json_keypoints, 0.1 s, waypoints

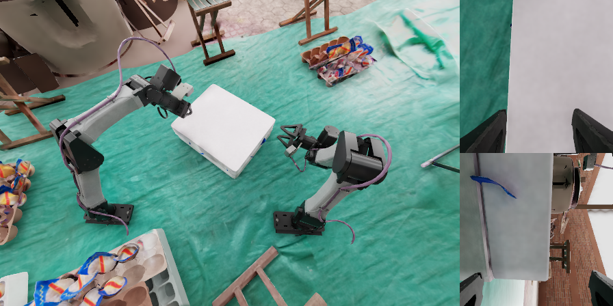R 365 -336 118, 43 90 -6, 2 5 100, 77. L 435 97 175, 36 -24 -90, -51 -86 2, 49. Camera -20 -137 788, 38 4 -92, 5 -100 -2
{"right": {"points": [312.8, -444.2, 125.2, 363.7, -338.9, 69.7, 366.1, -333.7, 166.5]}, "left": {"points": [391.4, 125.4, 283.4, 417.3, 66.9, 176.1, 452.5, 126.5, 174.4]}}

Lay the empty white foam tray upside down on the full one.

{"right": {"points": [310.5, -444.4, 126.2, 359.0, -337.4, 71.3, 361.0, -333.1, 169.4]}, "left": {"points": [398.4, 125.4, 299.1, 429.3, 62.5, 195.6, 465.7, 122.2, 193.8]}}
